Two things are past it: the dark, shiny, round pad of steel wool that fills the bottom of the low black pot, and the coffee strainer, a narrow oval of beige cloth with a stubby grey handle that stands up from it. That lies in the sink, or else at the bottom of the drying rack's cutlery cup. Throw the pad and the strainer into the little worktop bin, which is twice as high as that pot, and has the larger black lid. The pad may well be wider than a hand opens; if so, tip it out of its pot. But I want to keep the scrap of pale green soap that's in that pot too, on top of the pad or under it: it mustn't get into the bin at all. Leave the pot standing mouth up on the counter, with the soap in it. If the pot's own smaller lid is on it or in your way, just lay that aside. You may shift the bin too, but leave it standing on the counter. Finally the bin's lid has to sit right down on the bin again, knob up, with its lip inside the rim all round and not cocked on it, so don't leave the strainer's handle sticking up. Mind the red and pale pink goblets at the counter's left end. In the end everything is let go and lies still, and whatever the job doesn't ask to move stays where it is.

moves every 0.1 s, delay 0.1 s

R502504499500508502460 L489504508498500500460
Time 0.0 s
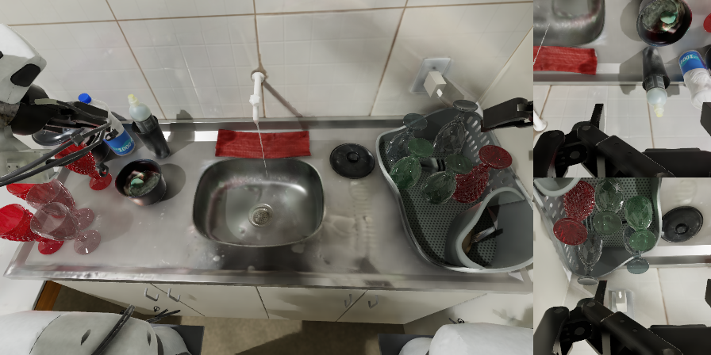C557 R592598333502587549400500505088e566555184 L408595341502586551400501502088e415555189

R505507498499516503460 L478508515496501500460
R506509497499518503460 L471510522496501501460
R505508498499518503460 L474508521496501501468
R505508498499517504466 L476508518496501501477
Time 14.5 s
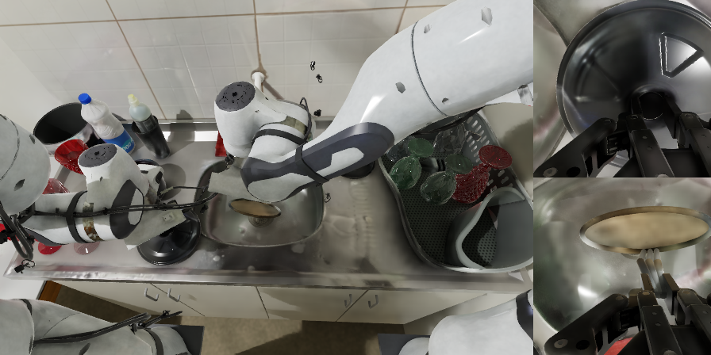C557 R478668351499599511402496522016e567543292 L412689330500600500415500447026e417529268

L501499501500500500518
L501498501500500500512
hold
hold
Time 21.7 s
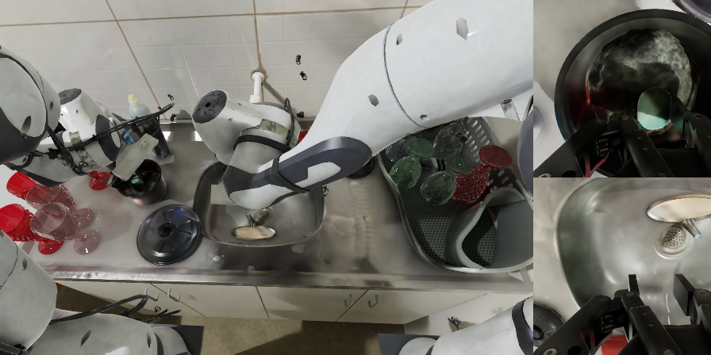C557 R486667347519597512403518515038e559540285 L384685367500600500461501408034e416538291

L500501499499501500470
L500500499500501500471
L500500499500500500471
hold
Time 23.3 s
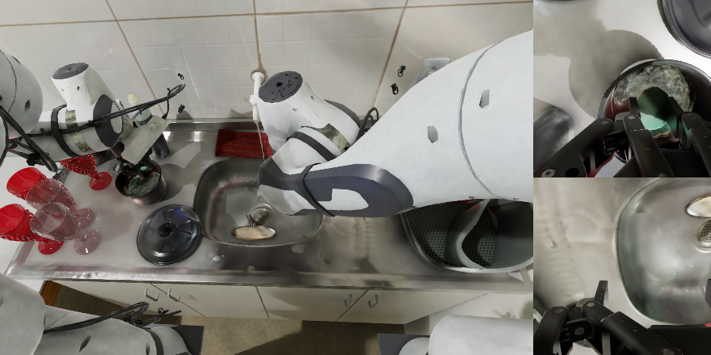C557 R512656343515598510403512520088e559529252 L397671369501600500463500407029e418532279

R529488493500501503500 L524500504
R530488492500501503500 L523500504500499501490
R530487491500502503500 L522501503
R529487491 L522502503500499500490
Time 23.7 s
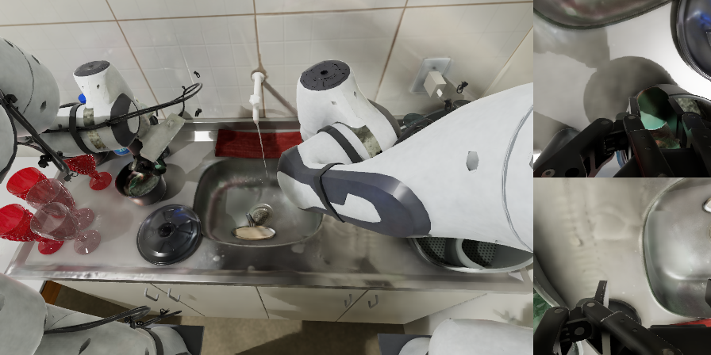C557 R525652340512599510403509523088e558529238 L407671370501600500464500407029e420533279

R529487492500501502500 L520508504
R530488492500501503500 L518513504501499500490
R530487492500501503500 L512519504
R529487492500501503500 L508520503
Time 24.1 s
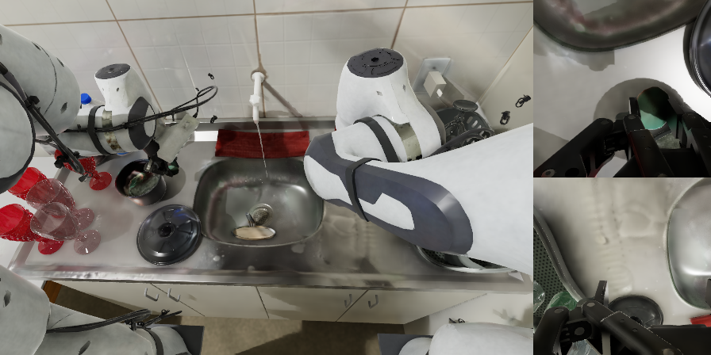C557 R538646338509599509403506525088e559531228 L415675371500600500464500407029e422534282

R528487492500501502500 L502522502
R529488492500502502500 L502523502
R527488492500502502500 L501522502
R523490494 L500518503
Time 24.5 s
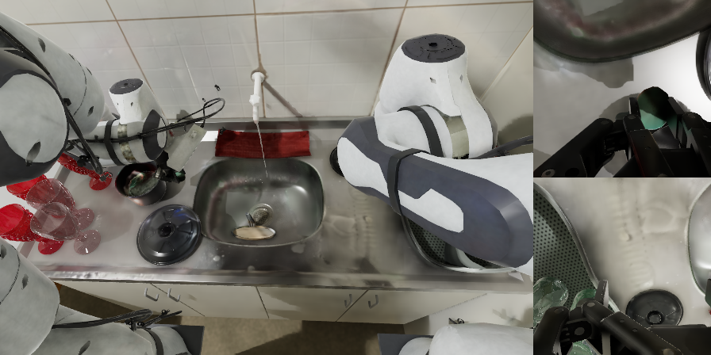C557 R550641336506599509404503528088e561532220 L417685371500600500465500406029e425537289

R518492495500500502500 L500513503
R510496497 L500507503
R509496498 L501508502
R508496498 L500509502
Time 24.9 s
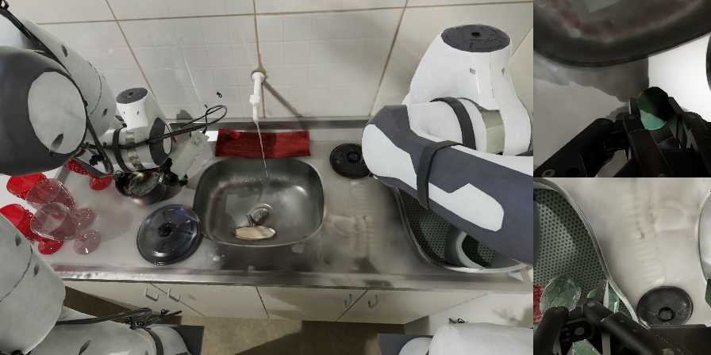C557 R557639334504600509404501528088e562534216 L417690371500600500465500406029e425540293

R511495497500501501500 L500511502
R509496497 L500509503
R507497498 L501506503
R506497498 L500506502
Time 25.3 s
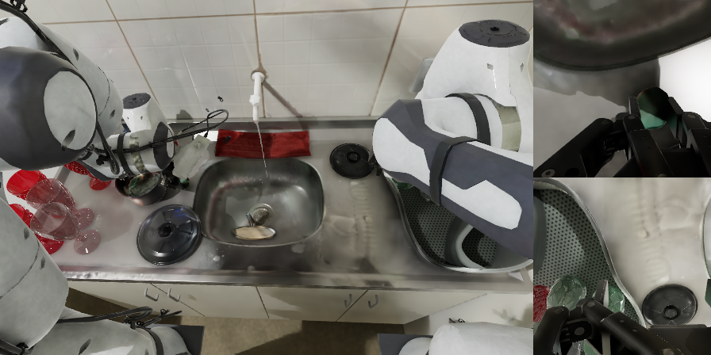C557 R560637334503600509404500529088e562534214 L417694371500600500465500406029e426541296

R507497498 L500507502
R507497498 L500507502
R504498499 L500504503500500500516
R502499499 L500501503500500500516
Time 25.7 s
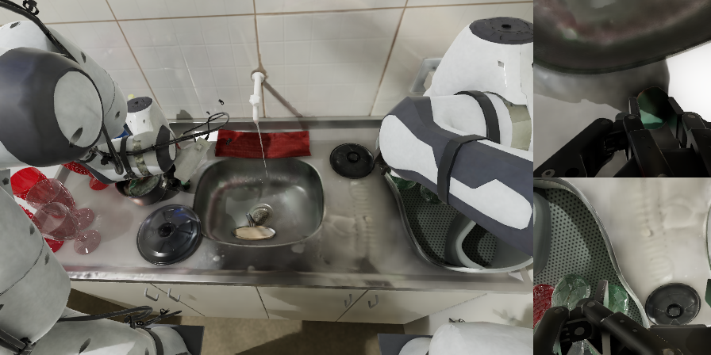C557 R563636333503600509404500529088e562534214 L417696371500600500465500406029e426543298

L500500502500500500516
L500500501500500500510
hold
hold
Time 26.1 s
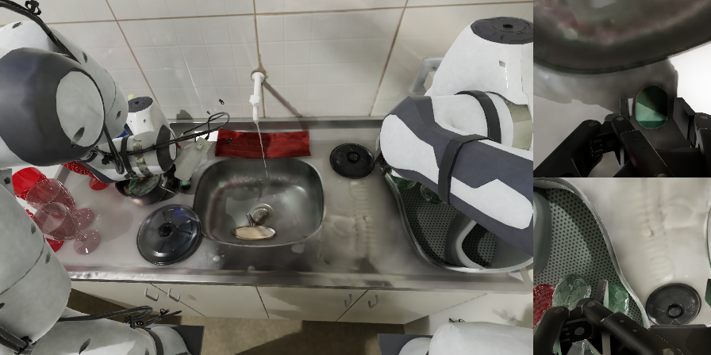C557 R563636333503600509404500529088e562534214 L417696371500600500465500406045e426543298

hold
hold
hold
hold
L499483500501502502484
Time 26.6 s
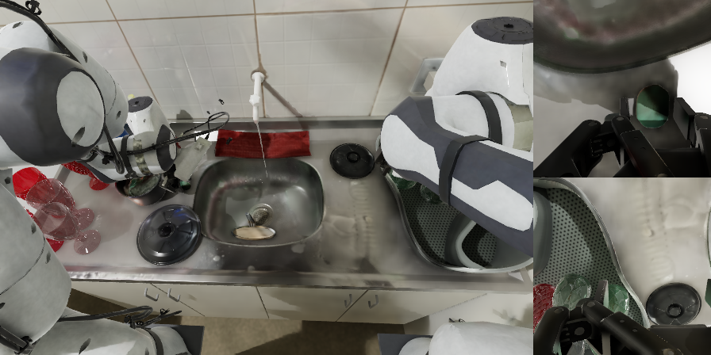C557 R563636333503600509404501529088e562535213 L417696372500600500465500406045e426542297

L498467500503504504484
L498461499505507509487
L496470497506509513500
L495478499507510514500
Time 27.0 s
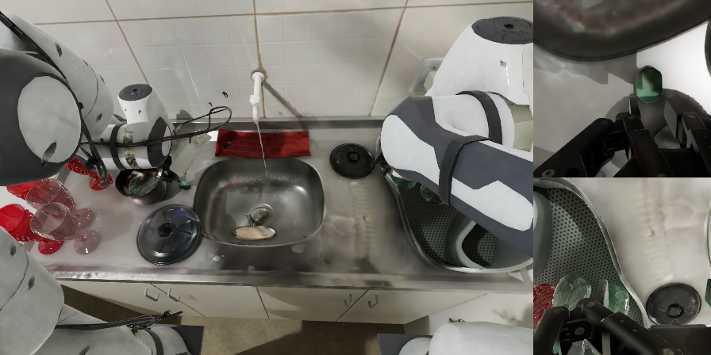C557 R563636333503600509404501529088e562535213 L416684372492600505457501410029e427537288

L496476500508511514500
L492475500508510513500
L492478500508510513500
L488484503508511513500
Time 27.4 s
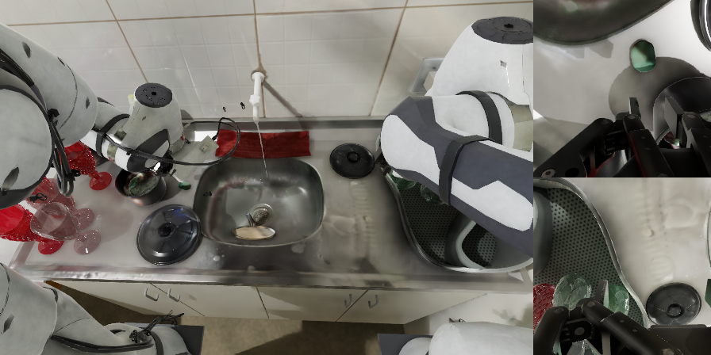C557 R563636333503600509404501529088e562535213 L414675373474595518442500418029e426533280

L486485504508511514500
L483491504508509513500
L484495505507508510500
L486498505505507507500
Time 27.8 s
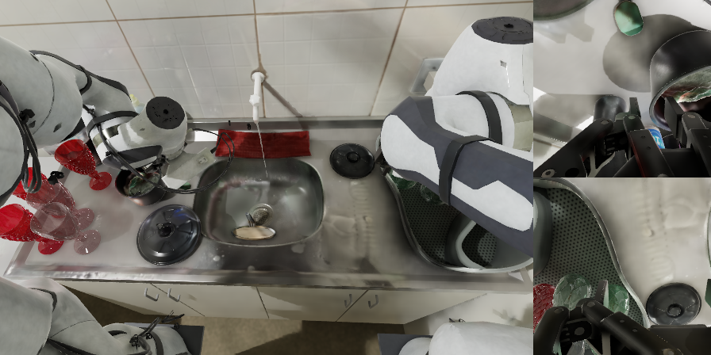C557 R563636333503600509404501529088e562535213 L408670375460586532431495428029e424532277

L489499505504505506500
L492499504503504505500
L493500503503504504500
L494500502503503503500
